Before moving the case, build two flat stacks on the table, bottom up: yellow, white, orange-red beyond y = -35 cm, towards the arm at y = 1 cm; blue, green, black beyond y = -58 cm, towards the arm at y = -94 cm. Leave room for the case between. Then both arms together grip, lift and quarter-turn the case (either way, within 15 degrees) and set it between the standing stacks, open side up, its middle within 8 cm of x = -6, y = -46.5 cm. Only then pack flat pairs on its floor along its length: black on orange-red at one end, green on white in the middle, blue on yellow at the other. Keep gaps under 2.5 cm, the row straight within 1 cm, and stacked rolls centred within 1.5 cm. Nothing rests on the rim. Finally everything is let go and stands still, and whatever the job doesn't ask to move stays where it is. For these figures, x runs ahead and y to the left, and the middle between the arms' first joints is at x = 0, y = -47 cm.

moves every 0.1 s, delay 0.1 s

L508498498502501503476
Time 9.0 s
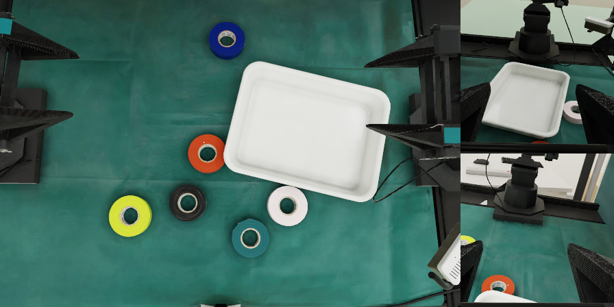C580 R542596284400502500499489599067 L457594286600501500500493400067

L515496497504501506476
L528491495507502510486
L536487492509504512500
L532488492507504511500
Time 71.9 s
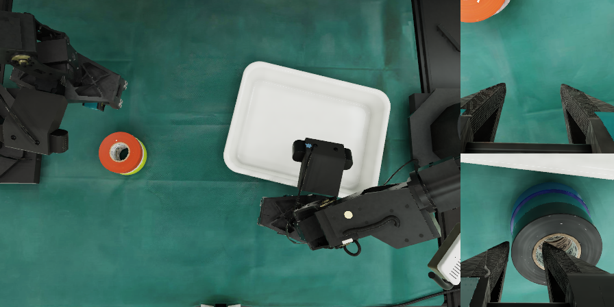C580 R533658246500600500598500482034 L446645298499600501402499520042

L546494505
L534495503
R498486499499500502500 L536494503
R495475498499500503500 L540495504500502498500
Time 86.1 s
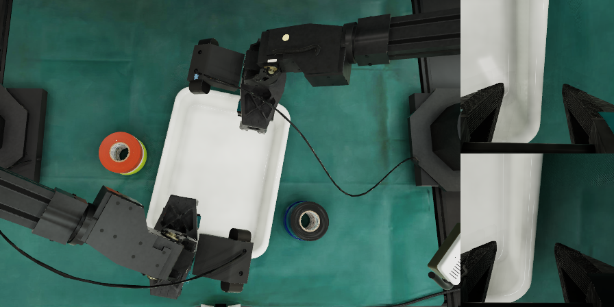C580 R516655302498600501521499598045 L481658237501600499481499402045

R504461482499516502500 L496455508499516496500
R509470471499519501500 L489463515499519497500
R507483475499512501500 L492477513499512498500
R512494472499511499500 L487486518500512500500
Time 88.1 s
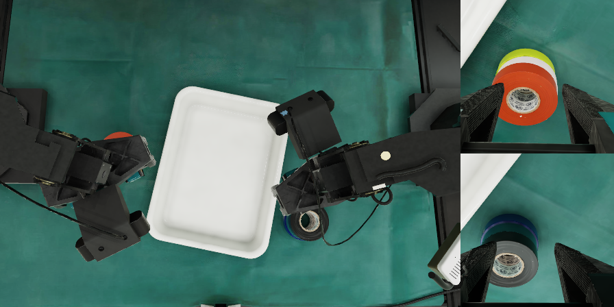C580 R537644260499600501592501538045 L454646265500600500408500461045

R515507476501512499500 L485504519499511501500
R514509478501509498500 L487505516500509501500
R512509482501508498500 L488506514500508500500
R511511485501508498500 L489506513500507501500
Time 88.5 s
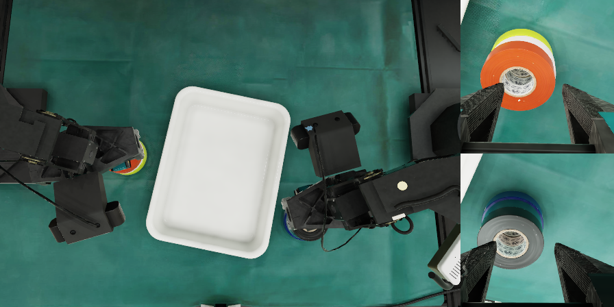C580 R541645252499600500597501523045 L449647271500600501403500476045

R510510486501506498500 L491506511499506501500
R508510490501505498500 L493506509499504501500
R507512493501503498500 L495507506
R506515496502502497500 L496509504500500501500
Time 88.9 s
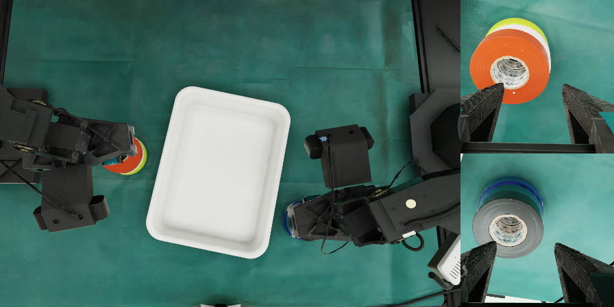C580 R542646249498600500599502515045 L447648274500600500401500484045

R505516497502501497500 L497510503500500501500
R505518498502500497500 L497511503
R505518499502500497500 L497511503500500502500
R505515499502500497500 L498509503
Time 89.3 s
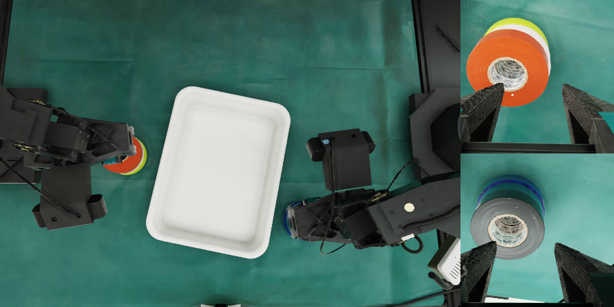C580 R542648248497600500599503513045 L447650274502600500401502485045

R506512500502499496500 L498507503
R505511499502499496500 L497506503
R505511500502499496500 L497506502
R505510500502499497500 L498505502
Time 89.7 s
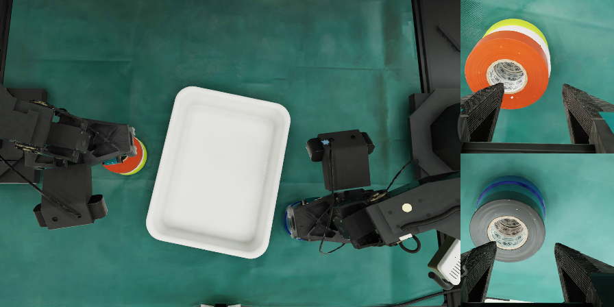C580 R543648248497600500599503513045 L447651274501600501401501485045

R505510499502499497500 L499503502
R504508500502499497500 L499503501
R502505500
R501502501
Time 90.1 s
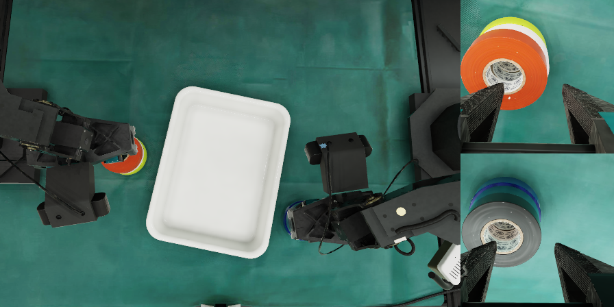C580 R544651248500600501599499514045 L446652275499600501401500484045

hold
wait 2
L499507501499500499500
L501513502
L500516503
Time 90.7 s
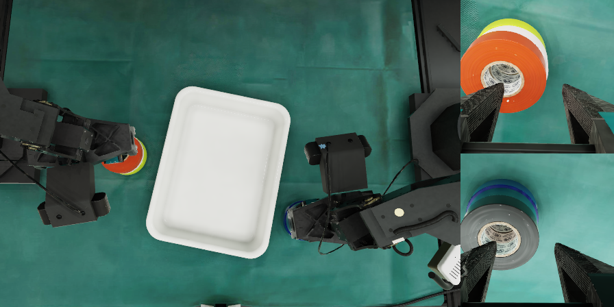C580 R544651248501600502599499514045 L446654275500600500401500484045

L500516502
L500511501
L500505500
L500501500500501500465
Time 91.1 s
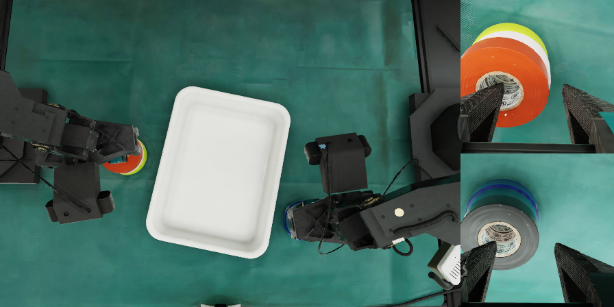C580 R544651248501600502599499514045 L447658275500600500401500484045

L500500500500501500465
L500500500500501500478
L500500500500500500487
L500500500500500500487
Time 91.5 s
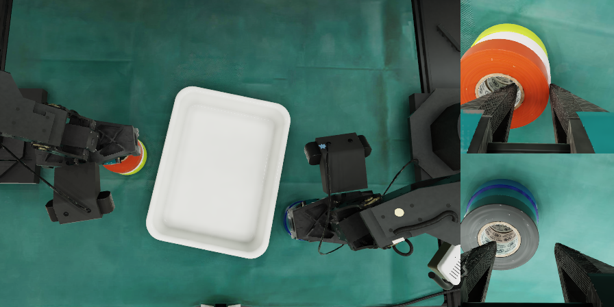C580 R544651248501600502599499514045 L447658275500600500401500485024

L500500500500500500487
L502489500
L505478500500500498490
L521474503
L536475507500500496490
L539480509
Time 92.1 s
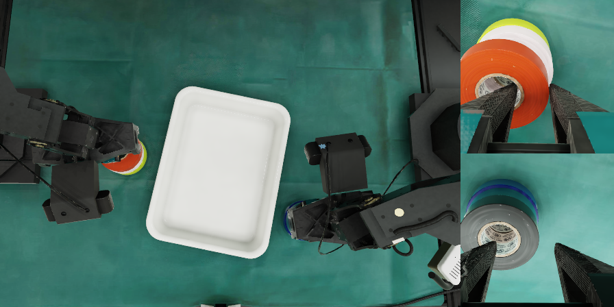C580 R544651248501600502599499514045 L450652276500600500401500485024

L541487510
L544491510
L546493511500500499490
L546495511
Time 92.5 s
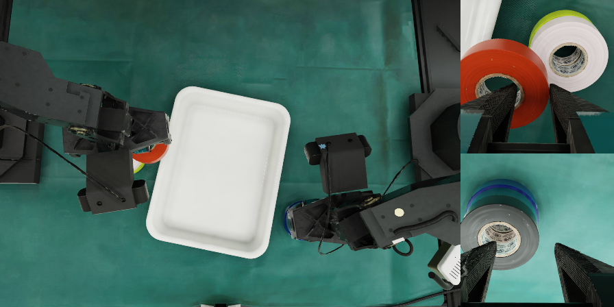C580 R544651248501600502599499514045 L464650280500600500401500485024

L546496511
L546496511
L546499510
L545502510500500499490
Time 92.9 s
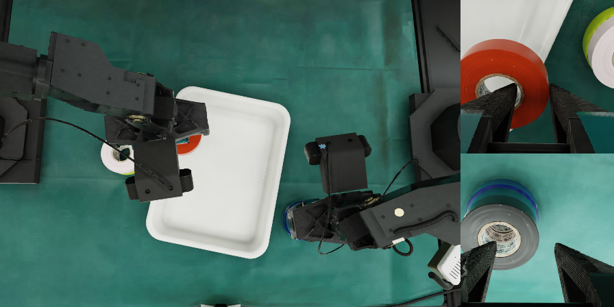C580 R544651248501600502599499514045 L478652284499600500401499485024

L544503510
L531499507
L524503505
L522506504500500497490
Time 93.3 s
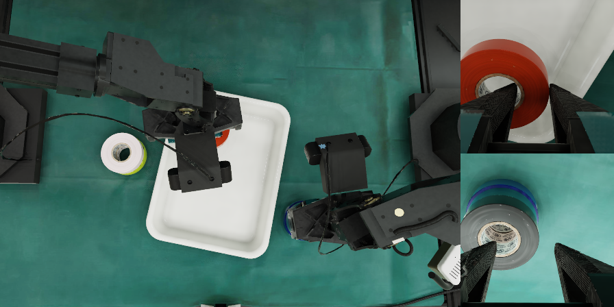C580 R544651248501600502599499514045 L488655286497600500401497485024

L521508503500500497490
L519506504500500497490
L518502504500500496490
L514498502500500496490
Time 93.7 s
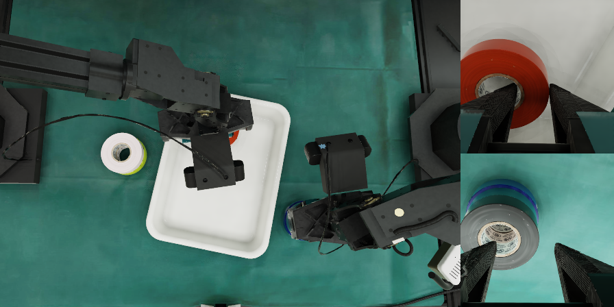C580 R544651248501600502599499514045 L493661287497600500401497485024

L511497501500500496490
L509497501500500497490
L508498501500500497490
L508499500500500497490
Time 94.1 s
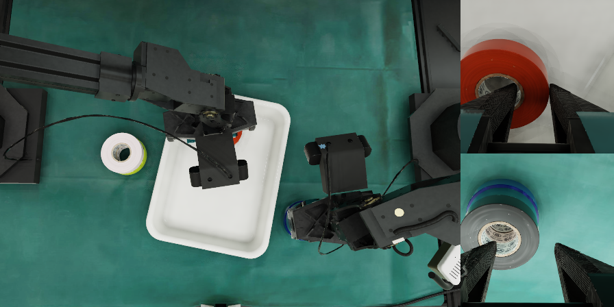C580 R544651248501600502599499514045 L494664288497600500401497485024

L508498500500500496490
L507497500500500497490
L506495500
L505494500
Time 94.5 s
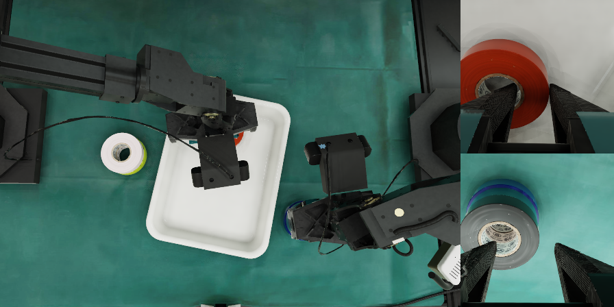C580 R544651248501600502599499514045 L494666288498600500401498485024

L505492500
L505491500
L505491500
L505491500
L506492500
L505491500
L504493500
L503493500
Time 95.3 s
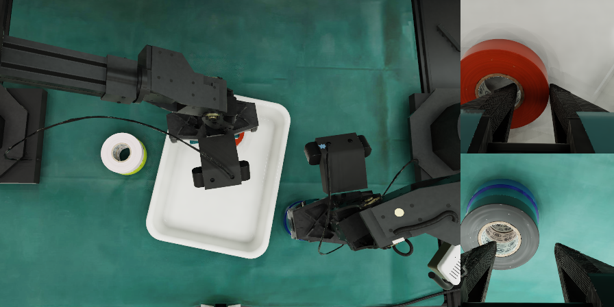C580 R544651248501600502599499514045 L495665287499600500401499485024

L502495501
L501496500
hold
hold
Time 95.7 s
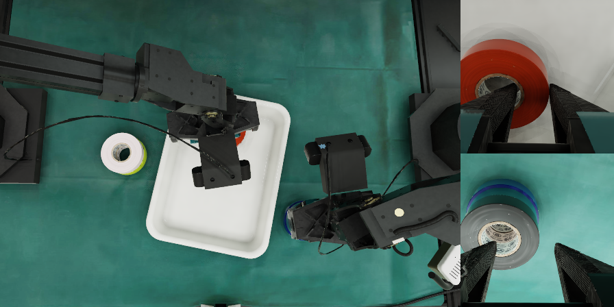C580 R544651248501600502599499514045 L495664288500600500401500485024

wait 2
R502504497499501501500 L501506499
R502508495498501501500 L502513499
R503516496 L501513499
R505524498 L498512499
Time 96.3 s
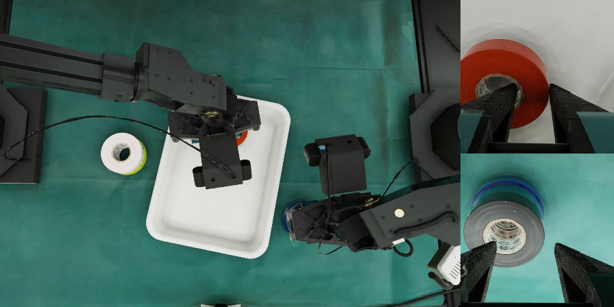C580 R543652247498600500599502514045 L497664288502600500401502485024

R505519501 L496511499
R506511501 L496511498
R506506501 L496511499
R506505501 L496511499
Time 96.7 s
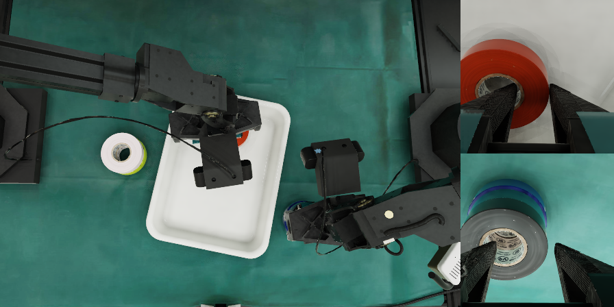C580 R543656246498600500599502514045 L497665288502600500401502485024

R506505501 L497508499500500502515
R506504502 L498506499500500501515
R504503501 L498503499500500501511
R502501501 L498502499
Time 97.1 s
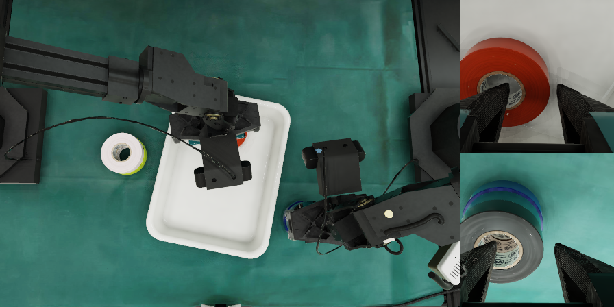C580 R544657247499600500599501513045 L496666288501600500401501485038

R501501500 L498501499
L498502499
L498501500
R501500500500500500464
R501500500500500500464
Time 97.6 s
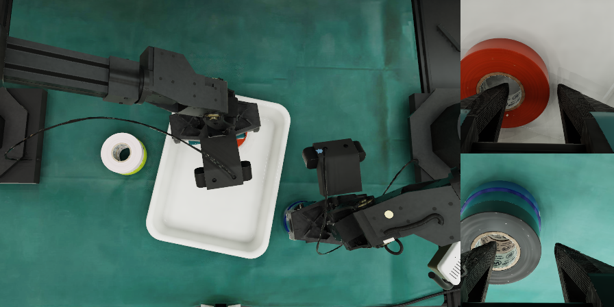C580 R544657247500600500599500513032 L496667288501600500401501485038

R500500500500500500478
R500500500500500500489
R500500500500500500489
R500500500500500500489
L505487500500500498500
L509475499500500495500
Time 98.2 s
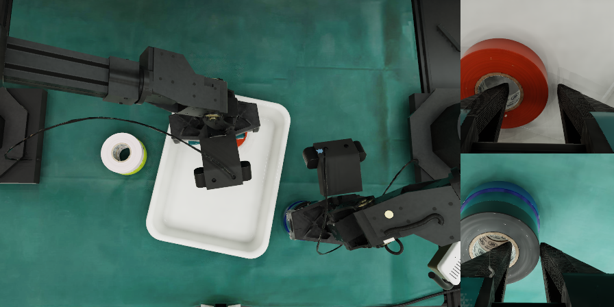C580 R544657247500600500599500513021 L496667287500600500401500485038

R497487500499500502490 L510464500501500495500
R493473500498500503490 L510458500500500495500
R483471511498500503490 L501459498500500496506
R472475522499500504490 L493463497500500496506
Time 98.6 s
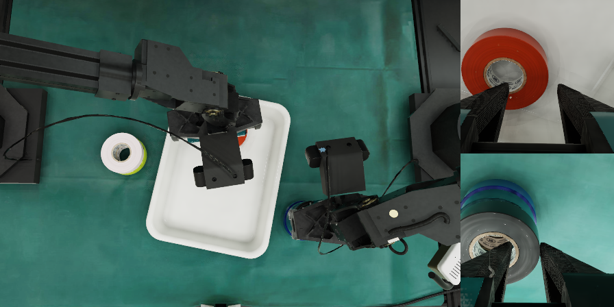C580 R544653247500600500599500515021 L496658287501600500401501485040

R467481531499501503490 L487466495500500496500
R476485522499501503490 L490477496
R477490523 L482484494
R475495525 L470490493500500500500
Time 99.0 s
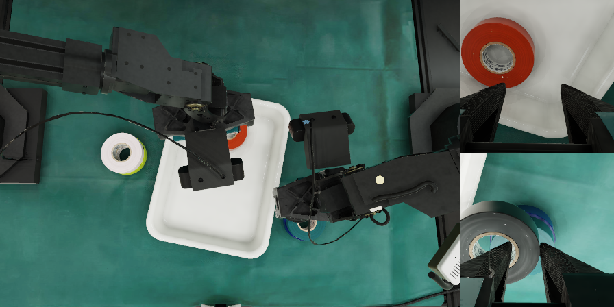C580 R537650256499600499599501514021 L491651286502600500401502484043

R470496532500501501490 L463490491
R476496526 L473492493
R477496525 L473495493
R475497525501499501490 L468499493500501500500
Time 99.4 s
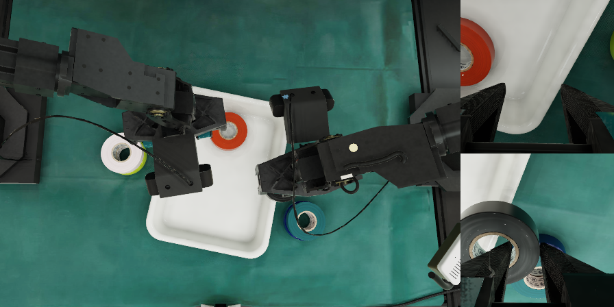C580 R530650265500600499599500514021 L479650284501600500401501484043

R471497531 L462500491
R476496527 L471500493
R476497527 L471500492
R473497529 L466502492500500500500
